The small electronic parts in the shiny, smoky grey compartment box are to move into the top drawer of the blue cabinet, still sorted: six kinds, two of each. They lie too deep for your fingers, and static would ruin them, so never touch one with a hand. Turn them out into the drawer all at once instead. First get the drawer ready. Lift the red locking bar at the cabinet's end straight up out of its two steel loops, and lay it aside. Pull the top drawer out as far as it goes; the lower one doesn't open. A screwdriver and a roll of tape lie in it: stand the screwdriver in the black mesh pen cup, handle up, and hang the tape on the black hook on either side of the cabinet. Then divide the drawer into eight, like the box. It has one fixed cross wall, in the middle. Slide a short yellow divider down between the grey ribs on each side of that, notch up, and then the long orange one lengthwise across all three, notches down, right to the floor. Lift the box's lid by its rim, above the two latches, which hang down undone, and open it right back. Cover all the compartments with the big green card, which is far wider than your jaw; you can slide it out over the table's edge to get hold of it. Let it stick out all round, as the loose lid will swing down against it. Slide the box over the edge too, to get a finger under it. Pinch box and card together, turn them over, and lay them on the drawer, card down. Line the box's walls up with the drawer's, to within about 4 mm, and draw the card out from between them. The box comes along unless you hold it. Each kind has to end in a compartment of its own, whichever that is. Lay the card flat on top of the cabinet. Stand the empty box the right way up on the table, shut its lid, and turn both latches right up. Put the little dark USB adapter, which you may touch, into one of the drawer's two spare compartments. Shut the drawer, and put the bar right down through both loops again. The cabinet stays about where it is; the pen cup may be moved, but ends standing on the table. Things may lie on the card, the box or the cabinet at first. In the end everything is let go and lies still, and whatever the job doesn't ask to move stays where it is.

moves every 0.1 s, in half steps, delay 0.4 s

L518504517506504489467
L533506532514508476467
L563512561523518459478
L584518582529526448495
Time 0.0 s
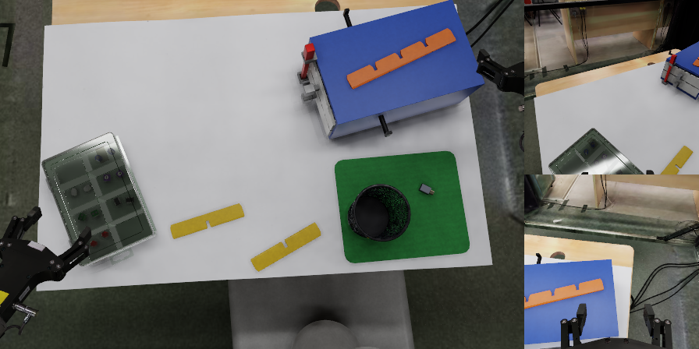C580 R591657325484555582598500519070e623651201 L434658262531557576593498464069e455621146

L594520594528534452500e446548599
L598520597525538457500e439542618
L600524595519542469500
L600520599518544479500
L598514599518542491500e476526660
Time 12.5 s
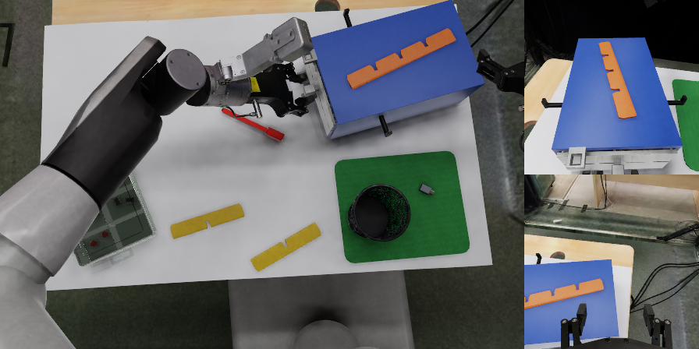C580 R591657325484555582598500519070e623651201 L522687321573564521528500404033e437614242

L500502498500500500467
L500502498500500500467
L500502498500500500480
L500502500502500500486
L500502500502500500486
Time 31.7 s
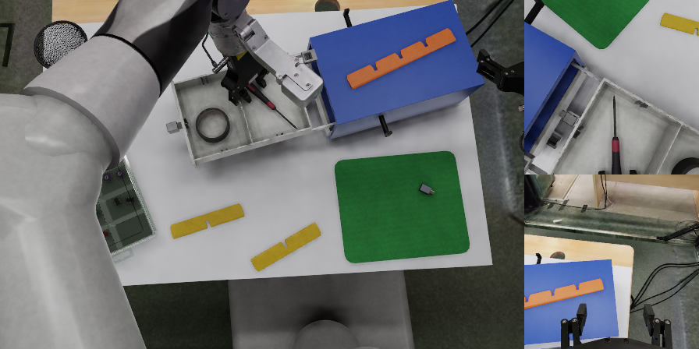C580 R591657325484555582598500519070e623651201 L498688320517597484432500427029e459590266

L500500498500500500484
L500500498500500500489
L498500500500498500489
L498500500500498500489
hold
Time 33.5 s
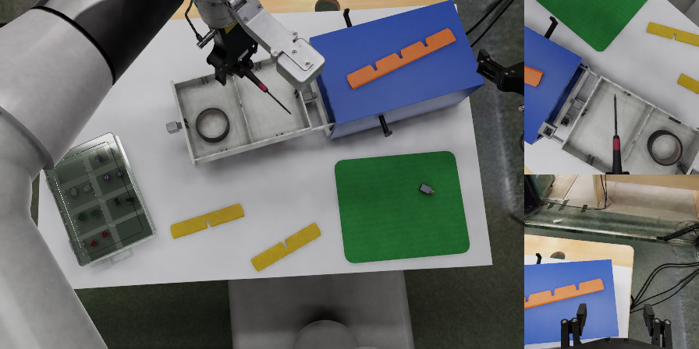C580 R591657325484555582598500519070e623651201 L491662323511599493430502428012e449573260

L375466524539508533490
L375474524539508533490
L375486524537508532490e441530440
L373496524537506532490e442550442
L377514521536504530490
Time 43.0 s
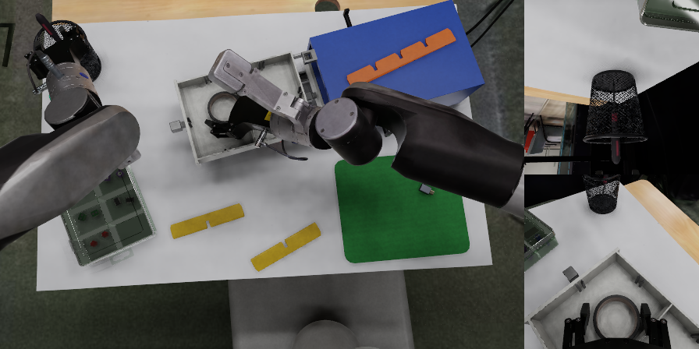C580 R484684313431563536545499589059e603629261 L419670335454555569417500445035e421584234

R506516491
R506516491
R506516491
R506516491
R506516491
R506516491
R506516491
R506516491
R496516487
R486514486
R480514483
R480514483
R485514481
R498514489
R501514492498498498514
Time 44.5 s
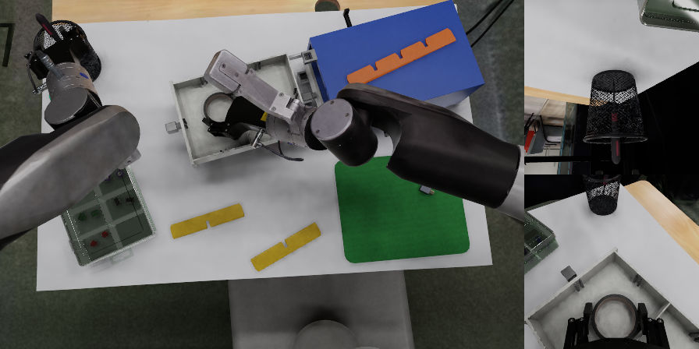C580 R482684313431563537546499589055e602630261 L419670335454555569417500445035e421584234

R501514492498498498508
R503512492498500498505
R507510497
R507510497
R507510497
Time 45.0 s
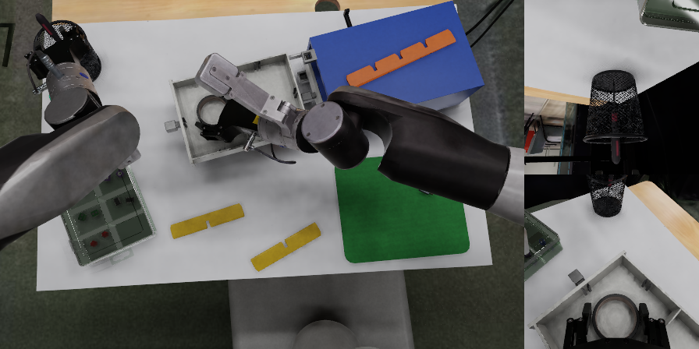C580 R480685311431563535545500589061e600630261 L419670335454555569417500445035e421584234

R507514497494500489500
R509518497489500480500
R509520497484502473500
R509524495483502469500
R509524495486500473500
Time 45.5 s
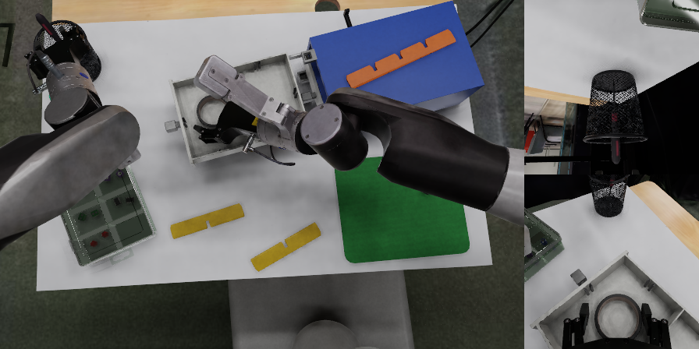C580 R480685311432565534545500589064e598629262 L419670335454555569417500445035e421584234

R509522495489500480500
R507508505496502489500
R507508505
R508508503
R508508503
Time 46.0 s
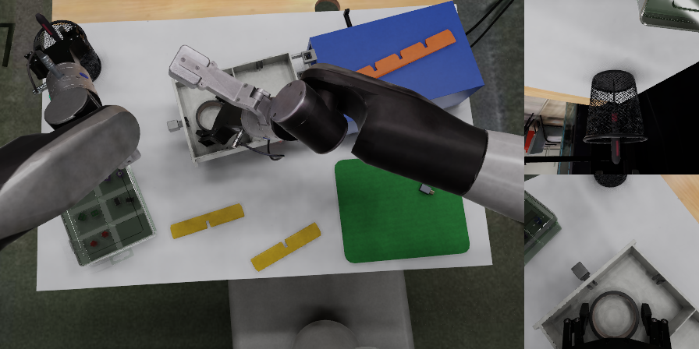C580 R480688309447581526545501589064e590625264 L419670335454555569417500445035e421584234

R508508503500500498481
R508508503500500498481
R506508499498500498488
R505508497498500498490
R505508497498500498490
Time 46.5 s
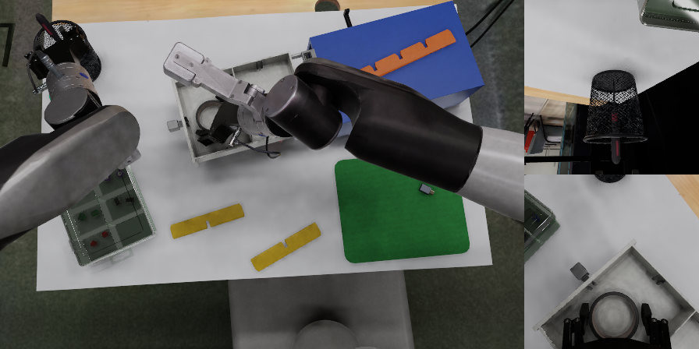C580 R480688310448582525545501589061e588624265 L419670335454555569417500445035e421584234

R505510497498500498490
R505510497
R505508497
R505508497
R505508497
R505508497
R505508497
R505508497
R505508497
R505486497
R505462497
R515426496510494504490
R528406492519488507490
R566428480535478508490e617476515
R592450468549468510490e654468502
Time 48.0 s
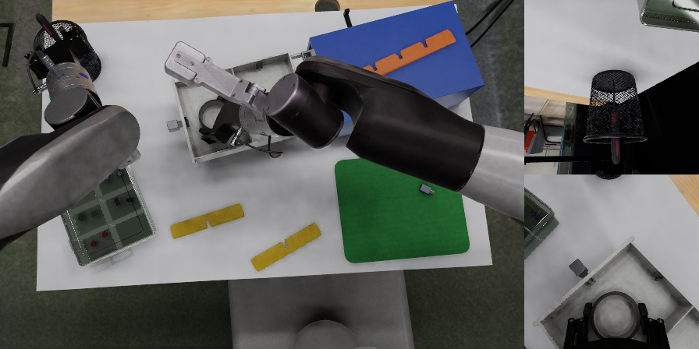C580 R482686309450583524546501589056e593623265 L419670335454555569417500445035e421584234

R614476461556468505490
R614484458558470505490
R615494454560472504490
R616500458561474502490
R612506457559478499490
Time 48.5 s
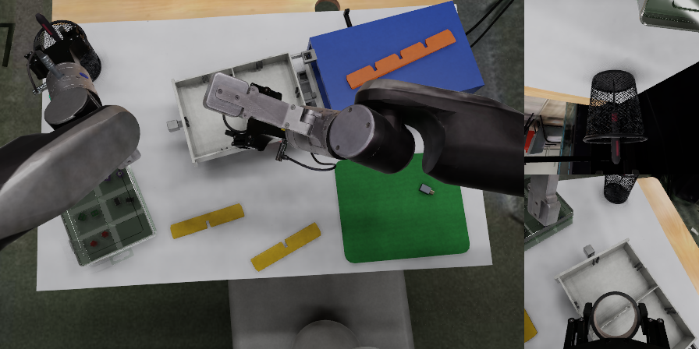C580 R498669303437567539526471592056e617618265 L419670335454555569417500445035e421584234

R613510463559484497490
R609520465559486495490e573486427
R611528467561490496490e556496430
R609544475560496493490
R606554483560498491490
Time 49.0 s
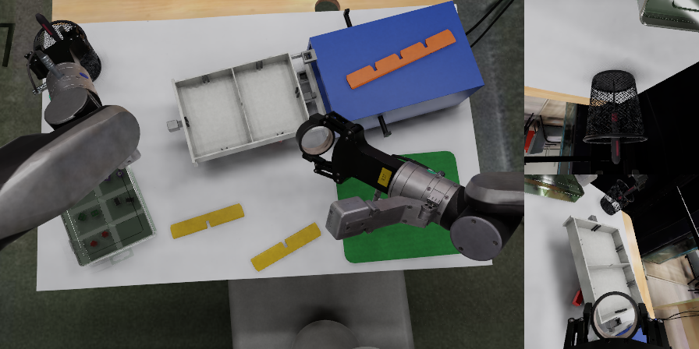C580 R526667293424536555509423563056e646610252 L419670335454555569417500445035e421584234

R581564503550500494490
R558576519537502494490
R521556522521500497490
R501540520507500497490
R494514513
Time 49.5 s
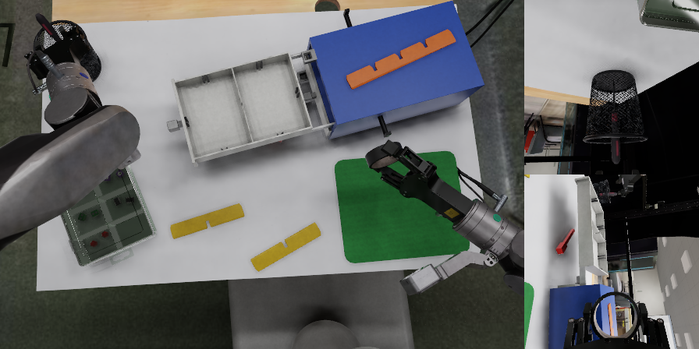C580 R550673289422507562503401515056e655610241 L419670335454555569417500445035e421584234

R495502503
R496498501
R496498501
R498496502
R498496500
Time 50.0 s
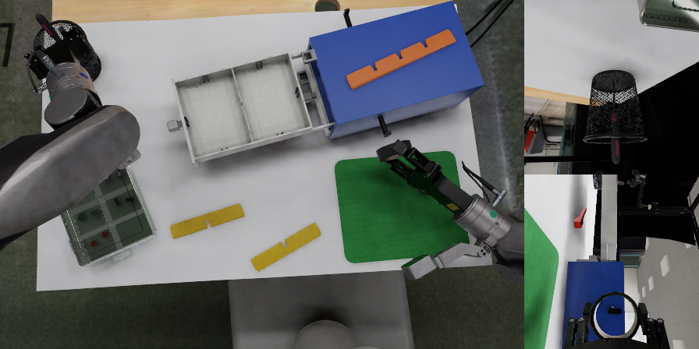C580 R555684293423501564500400502056e650618242 L419670335454555569417500445035e421584234

hold
R498496502
R498496502
R498496500
R498496500
R498496502
R498498502
R498498502
R496496499
R496496499
R496496499
R498498502
R498498502
R496496499
R496496499
R496496499
R498498502
R498498502
R496496499
R496496499
R496496499
R498498502
R498498502
R494496515
R489496529
R485494540502498502490
R485494542
R485496540
R486500536
R490508525
R494514513
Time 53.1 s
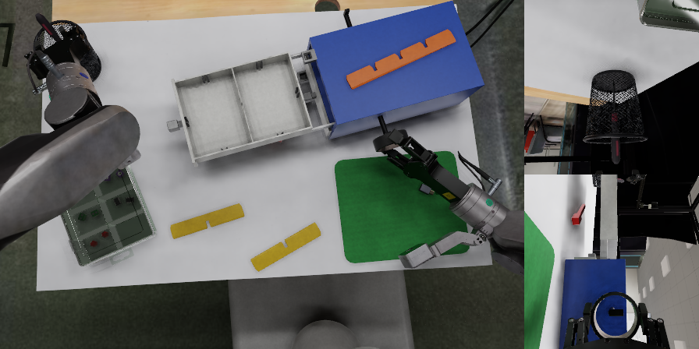C580 R553684300422501563501400502056e648619244 L419670335454555569417500445035e421584234

R495510503
R496502499
R496496499
R496496501
R496496501
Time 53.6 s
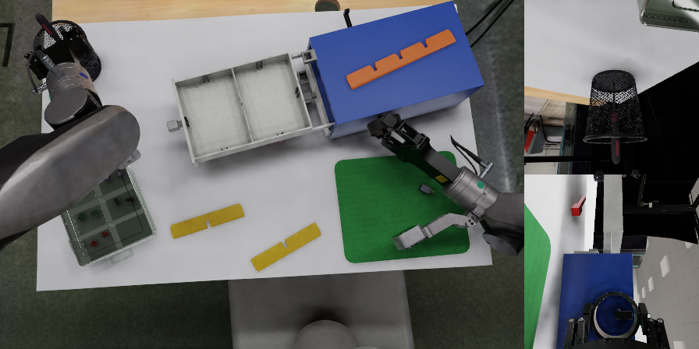C580 R552687305422500563501400501056e645620247 L419670335454555569417500445035e421584234

R496496501
R496496501
R496496501
R498498500
hold
R500498500502500502514
R500498500502500502513
R500502500500500500510
hold
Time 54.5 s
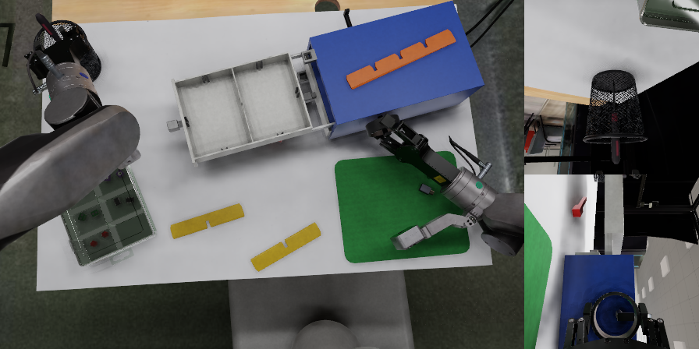C580 R552687305422500563501400501056e645621247 L419670335454555569417500445035e421584234

hold
hold
hold
hold
hold
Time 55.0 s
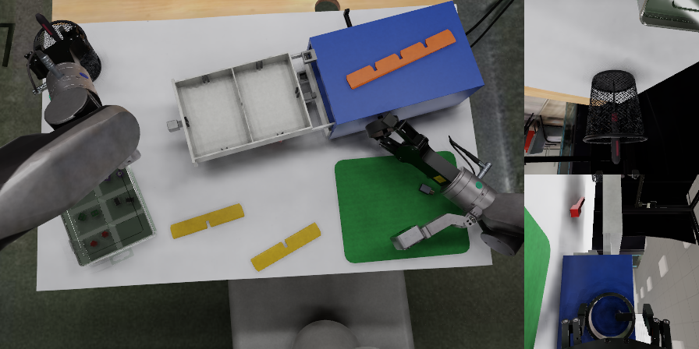C580 R552687305422499563502400501068e646620246 L419670335454555569417500445035e420583231

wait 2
R516500486 L508484491496508501507
R533500471498500498500 L515468484494516501507
R540504466 L525464472494528501500
R537502471 L537470461489538502500
R521502483 L552476440481554503500
R508502491 L566476428479568505500e471506378
R501500496 L573484412475572506500e481516381
R501500496 L580490407470572507500
L584498406466574513500
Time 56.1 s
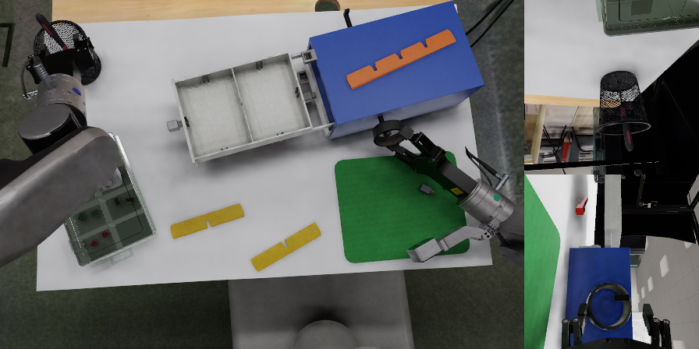C580 R559687300422500563501400501068e649618244 L427663328473561574405494470041e416580220

L588500409465574517500
Re506504489 L592510407465570519500
Re506504489 L596520406464568523500
L596534408463562527500
L594546408463558529500
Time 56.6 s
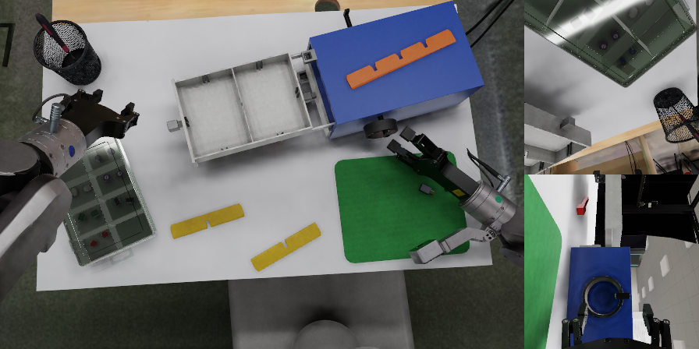C580 R559687299422500563501400502068e649618243 L450663304515582556411487543041e412581200

L589568411467550529500e529502620
L580584418471542530500e544520633
L563590433478528521500
L541588456486518514500
L520570475491508507500
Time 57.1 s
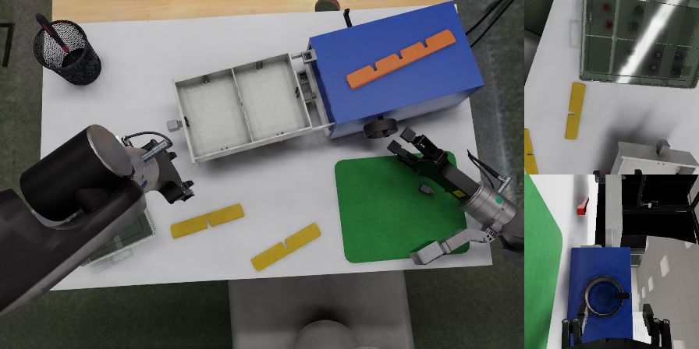C580 R559687299422500563501400501068e650619242 L472671280514598515451493587041e415578216

L510550487495504503500
L501526494e512500516
L501508494e507490509
hold
hold
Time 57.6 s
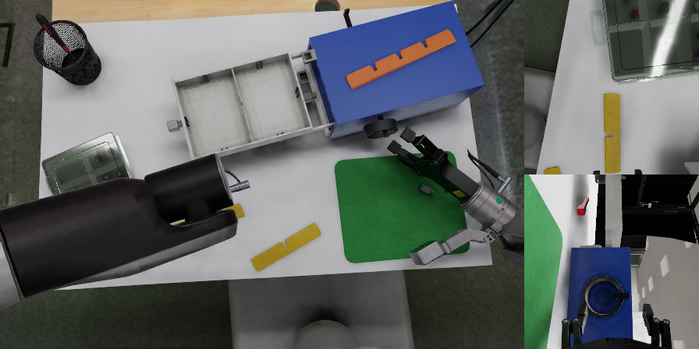C580 R559687299422500563501400502068e650619242 L484692269500600501469499595041e424585238

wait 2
L500516500
L500532500
L499544496
L499546496
L497536493e512506516
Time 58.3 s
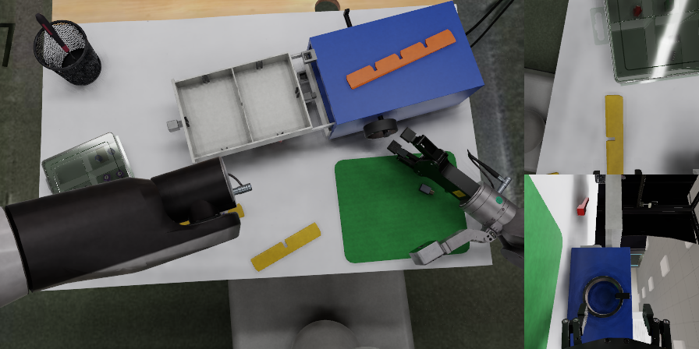C580 R559687299422500563501400502068e650619242 L484694268500600500469500595041e426585240

L497524495e510500514
L498510502
hold
hold
hold
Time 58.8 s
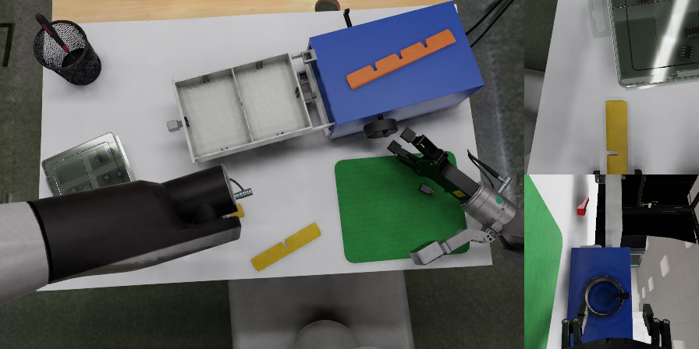C580 R559687299422500563501400502068e650619242 L484703268500600500469500595041e428588243

L500504498
L500508498
L500506500
L500506500
L500508500
L498508498
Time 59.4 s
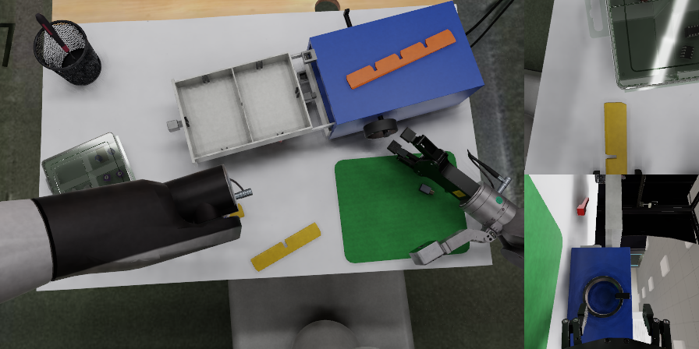C580 R559687299422500563501400502068e650619242 L484704268500600500469500595041e429589244

L500500500
hold
L500498500
L500496500
L500498498
L500498498
L498500500
L498502500
L498502500500500500460
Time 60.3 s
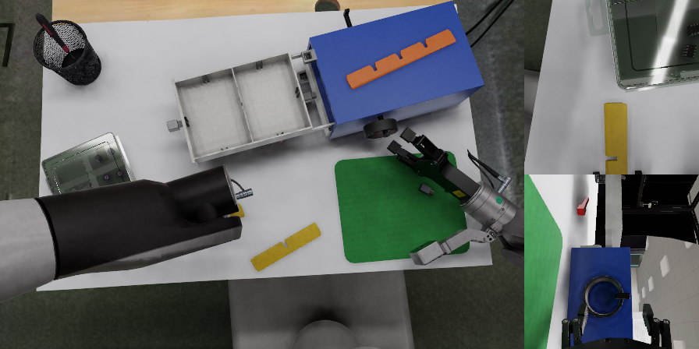C580 R559687299422500563501400502068e650619242 L484705268500600500469500595041e429589244

L498502500500500500460
L498500498500500500472
L498500498500500500477
L498500500500500500477
L500500500500500500477
hold
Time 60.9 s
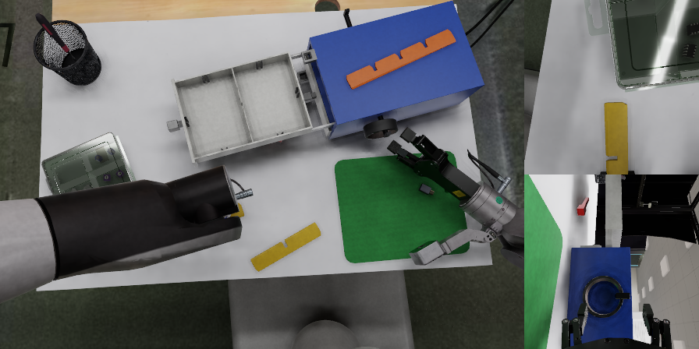C580 R559687299422500563501400502068e651618242 L484705268500600500469500595024e429589244

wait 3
R496476489497490495460 L500478500
R491454478491480491460 L500456500
R490424476493470481471 L509446509503490496490
R483408469496462473491 L518448515503480492490
R474388472510456461500 L534450528504464486490
R466380470520452449500 L547452536507450481490e489502482
R458388483528462452500 L551454535505446479490e492500487
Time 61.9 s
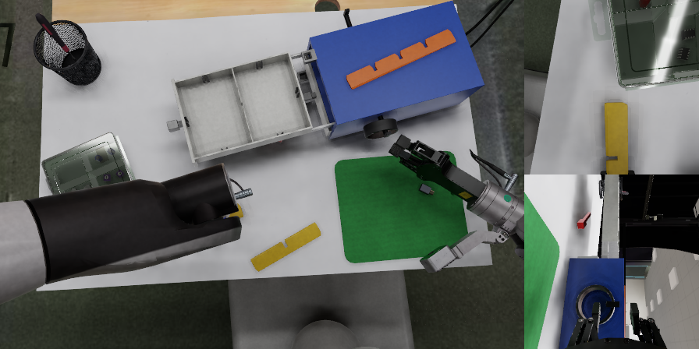C580 R557682294416509553494400507033e655611241 L484699267500600500468500595024e427587242

R451402492533472459500 L547452536503446478490
R450438496522482475500 L550452540500444476490
R453460505514490490500 L553452539498442475490
R473486504507496495500e491508517 L552450543496442475490
R488492500e498510502 L553450539492442472490
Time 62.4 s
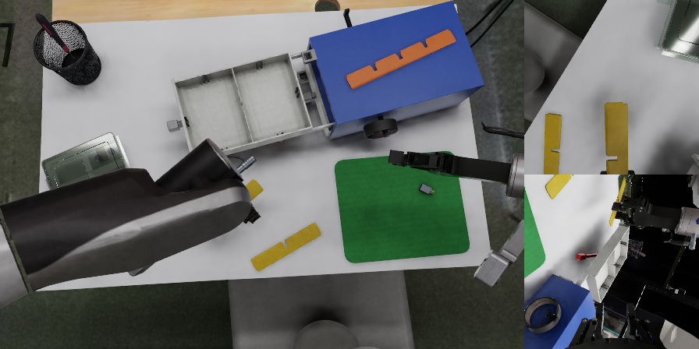C580 R548659285413543523453412488028e664590234 L495687274514599506433505574024e424587238

L552448543492442472490
L554448541490444472490e502516500
L554450539487448470490e504522501
L555452537485448467490
L547458536486454471490
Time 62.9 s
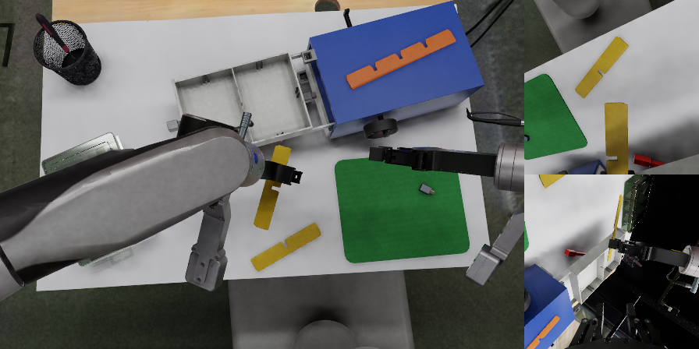C580 R541652285415549521447418477028e663589238 L510673285534593515407531522024e424588237

L542462529486462475490
L529472521489474482490
L520482515494484489490
L511492508497490495490
L506496503
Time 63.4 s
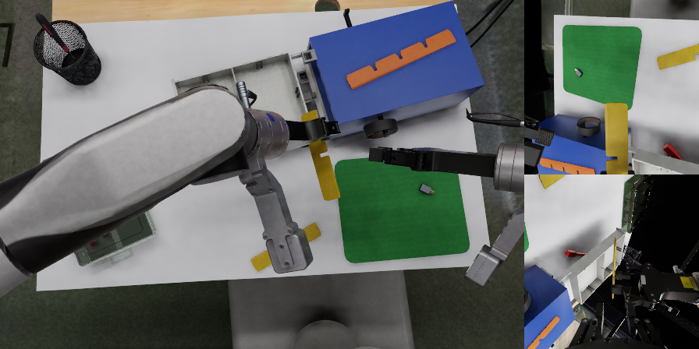C580 R541652285415549521447418477028e663589238 L523662293549585521418553478024e425590238

hold
hold
hold
R487508504
R474516508
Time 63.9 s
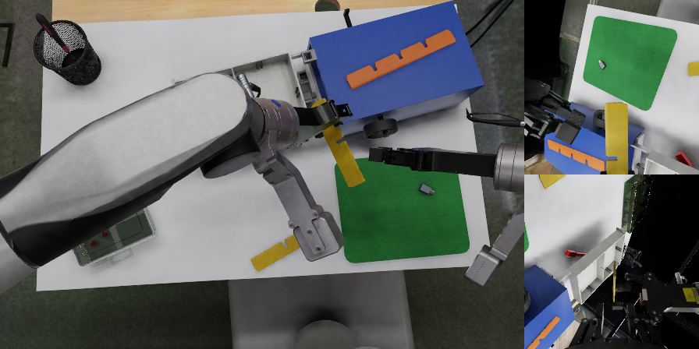C580 R541652285415549521447418477028e663590238 L526659296552582523425557467024e426591239

R462524512
R453528513
R460524508
R471516505
R487508504
R495502503
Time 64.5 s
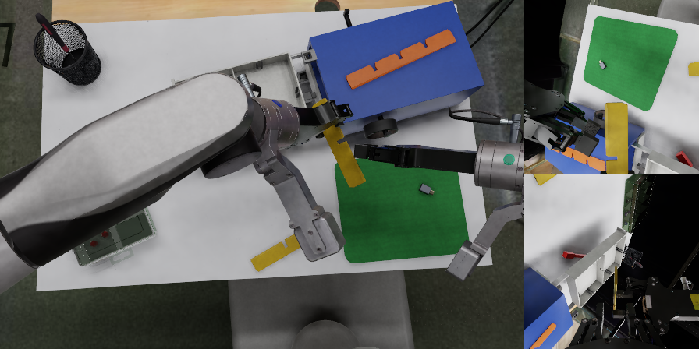C580 R536656287415549522447418477028e659591243 L526658296552582523425557467024e426591239

hold
hold
R500500502500500500471
R500500502500500500471
R500500502500500500484
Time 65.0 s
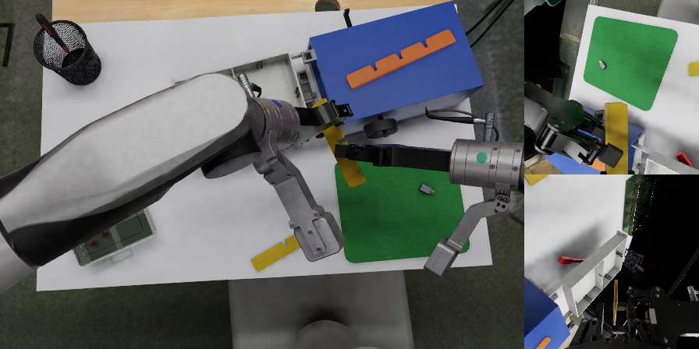C580 R531658287415549521447418477028e655594249 L526658296552582523425557467024e426591239

hold
hold
hold
hold
hold
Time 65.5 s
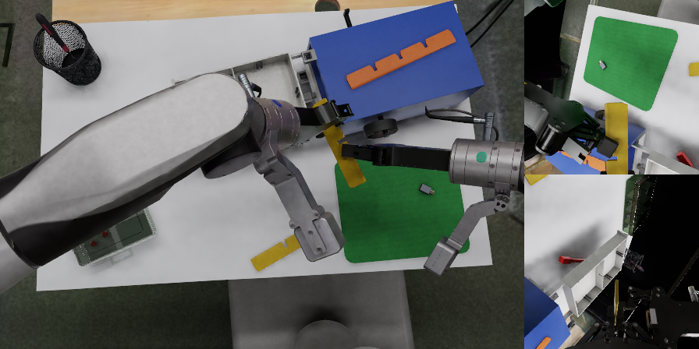C580 R531658288415549521447418477002e655594249 L526658296552582523425557467024e426591239

hold
hold
L500500500500502498516
L500500500500502498516
L500500500500500500513
L498502500
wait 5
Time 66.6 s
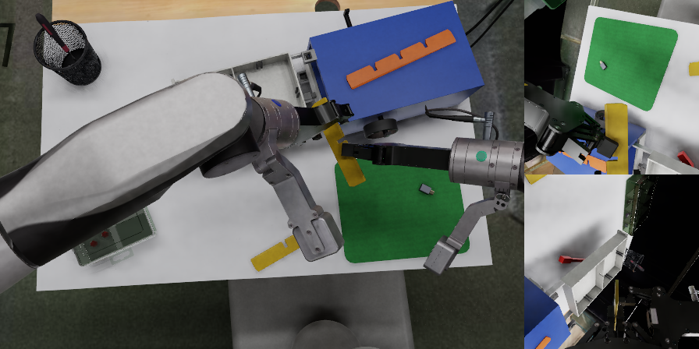C580 R531658288415549521447418477002e655594249 L526658296553582523425557468038e425591239

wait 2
L485482494
L473460490
L439448490495486493500
L411450486490474488500
R486510514502500486498 L378478489484456483500
R472520526505500470498 L363502492479442478500
R448526546512500451498 L354516491475436480500e473488366
R434534560518500438498 L356516489477436480500
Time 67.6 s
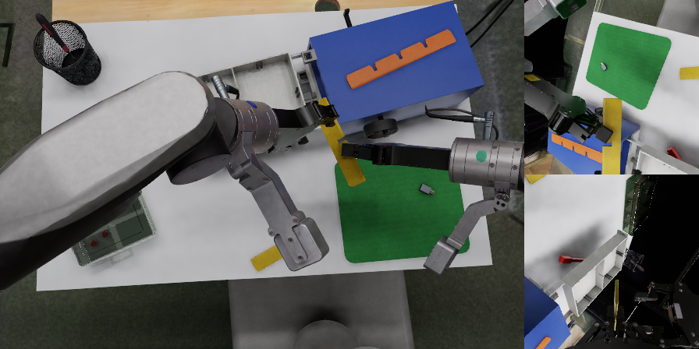C580 R531658288415549521447418477002e652593252 L515650292554581523431558458038e420587227

R419530564525500435498 L354518489481432481500
R417534564529504436498 L352518488482432485500
R420532554529504444498e311498555 L355518485486432488500
R430534547528506450498e322508524 L356516487487432490500
R448528532520506465498 L375516486489442492500
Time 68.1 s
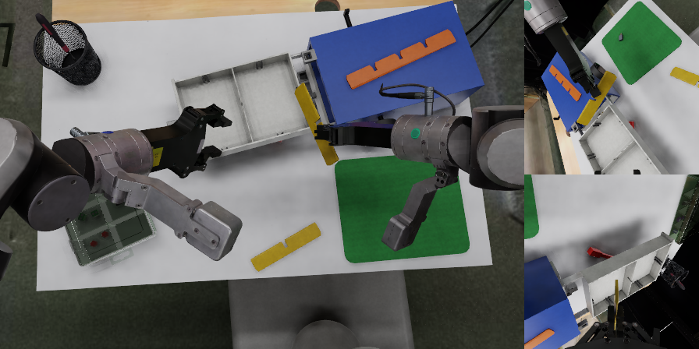C580 R521668301449580531415456473002e630591268 L480651290553575539478556420038e413582197

R461520518514502478498 L394512489493450495500e511464467
R484512512506502489498 L426508492494464497500e509470483
R494506501 L447510491494478499500
R504504501 L474502498498490500500
R502504500 L490500500
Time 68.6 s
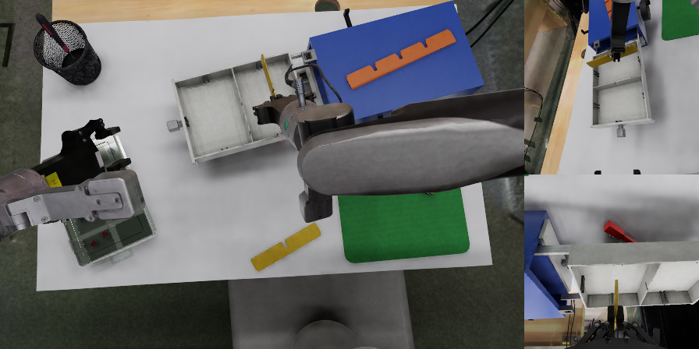C580 R507675312483585550404496473002e594590278 L450654288536576555527548416038e415575180

hold
hold
hold
hold
hold
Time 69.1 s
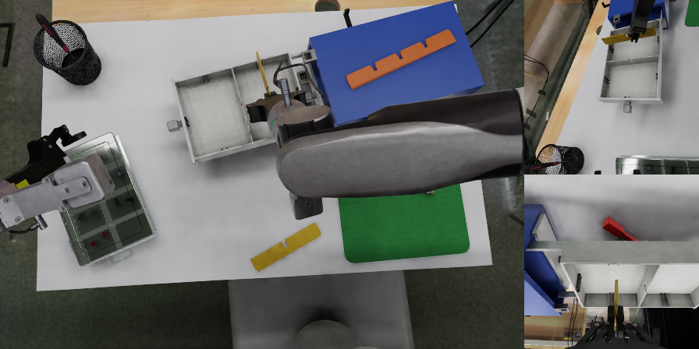C580 R506676313485585551404499473002e589591277 L441656286529577557538545419038e416571178

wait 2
R502506498
R503510496
R503510496502500500498
R501510496
R499514496
R498512498
R500512500
R498512500
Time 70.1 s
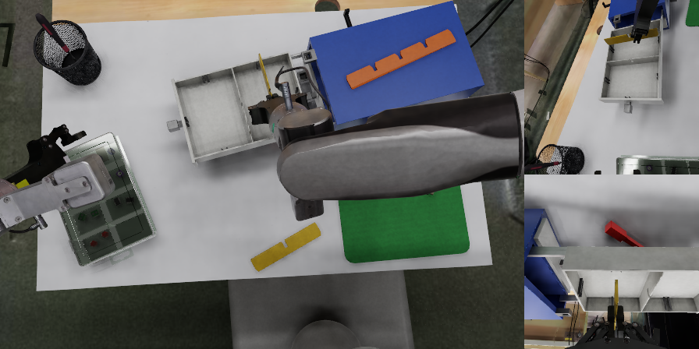C580 R507678313486584552404500474002e589592277 L441656287528577557539545420038e416571178

R498512498
R499514496
R499516496
R499514496
R499514496
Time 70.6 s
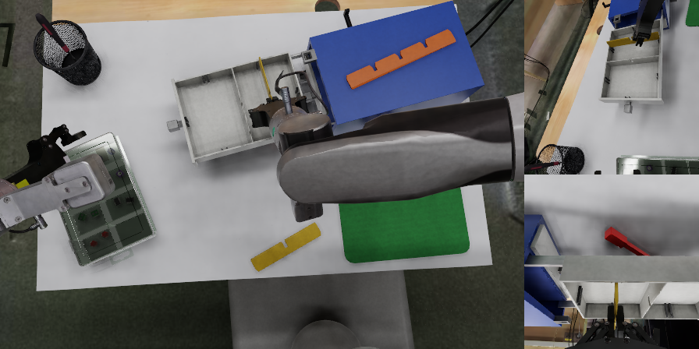C580 R506681313486584552404500474002e589594277 L441656287528577557539545420038e416571178

R499516496
R499514496
R499514496
R499516496
R499514496
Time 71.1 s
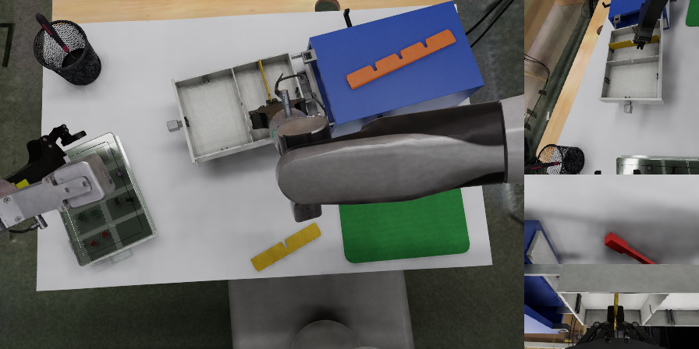C580 R507684313486584552404500474002e588595276 L441656287528577557539545420038e416571178

R499514496
R500500500
R500500500
hold
hold
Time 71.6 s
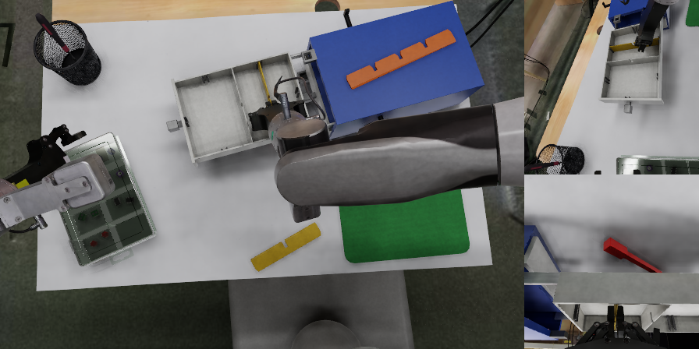C580 R506686313485584552404500473002e588596276 L441656287528577557539545420038e416571178

R500502500502500500514
R500502500502500500512
R500500498500500500509
hold
hold
